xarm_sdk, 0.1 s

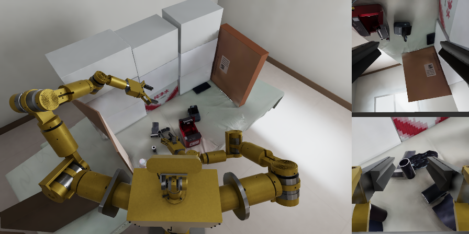R 446 87 92, 78 46 -43, 33 -88 -33, 53. L 562 139 382, 35 -56 -75, 92 35 16, 90. Camera -193 -15 1255, 56 2 -83, 2 -100 -1
right.set_servo_cartesian([446.3, 86.6, 92.0, -142.8, -57.0, -11.9])
right.set_gripper_position(493)
left.set_servo_cartesian([562.1, 139.0, 382.3, 167.6, 40.0, 102.8])
left.set_gripper_position(843)

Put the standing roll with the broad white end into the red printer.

right.set_servo_cartesian([419.5, 92.5, 81.8, -145.9, -67.1, -0.1])
right.set_gripper_position(510)
left.set_gripper_position(850)
